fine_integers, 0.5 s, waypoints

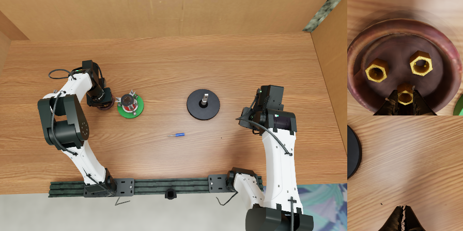R 223 -304 174, 31 -10 -95, -34 -94 -1, 0. L 372 300 21, -1 2 -100, 17 -99 -3, 15. Camera 4 -19 907, 32 0 -95, -3 -100 -1
22271,-30415,17369,30042,-5241,5026,0,37194,29976,2149,-31061,-2622,157,1546

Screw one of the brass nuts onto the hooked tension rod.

22262,-30403,17376,30025,-5251,5027,0,38316,29539,11750,-31108,-3257,-696,0
